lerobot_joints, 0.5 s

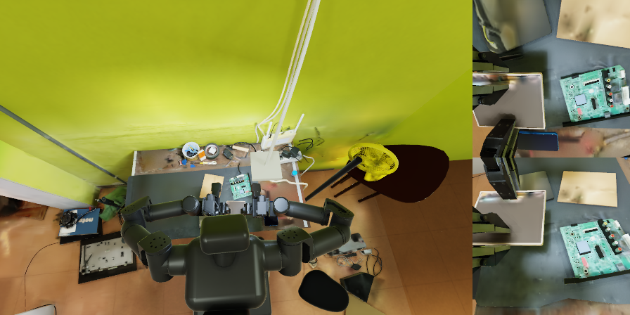R joints -39 -66 76 -137 -135 14 -59, 220 -97 110, 3 36 -93, -6 -93 -36, 19. L joints -47 47 -83 -130 137 12 68, 225 4 108, -3 -36 -93, -5 -93 36, 19. Camera 13 -34 1352, 40 -2 -92, -5 -100 1
{"right_j1.pos": -39.3, "right_j2.pos": -66.1, "right_j3.pos": 76.4, "right_j4.pos": -137.0, "right_j5.pos": -135.5, "right_j6.pos": 14.1, "right_j7.pos": -58.9, "right_grip.pos": 18, "left_j1.pos": -47.0, "left_j2.pos": 46.5, "left_j3.pos": -83.4, "left_j4.pos": -129.5, "left_j5.pos": 137.0, "left_j6.pos": 11.6, "left_j7.pos": 68.4, "left_grip.pos": 18}

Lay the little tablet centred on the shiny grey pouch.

{"right_j1.pos": -42.7, "right_j2.pos": -59.9, "right_j3.pos": 76.1, "right_j4.pos": -135.1, "right_j5.pos": -138.6, "right_j6.pos": 17.5, "right_j7.pos": -63.2, "right_grip.pos": 16, "left_j1.pos": -45.0, "left_j2.pos": 52.9, "left_j3.pos": -81.6, "left_j4.pos": -136.0, "left_j5.pos": 136.9, "left_j6.pos": 7.1, "left_j7.pos": 67.8, "left_grip.pos": 16}
